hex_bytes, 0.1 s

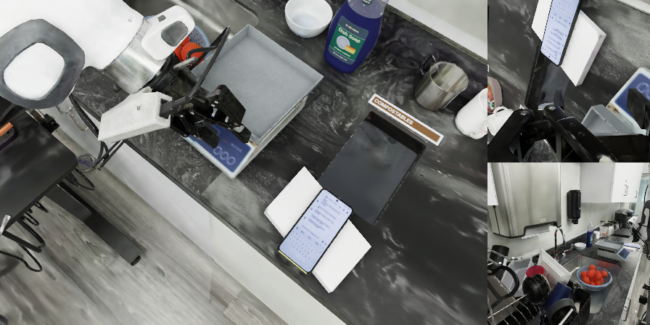R 6 503 270, 65 72 -22, -70 69 19, 66. Camera 672, 5 91 41, 100 -6 0

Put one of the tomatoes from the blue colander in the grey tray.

77C8637AC7C97E27D940D
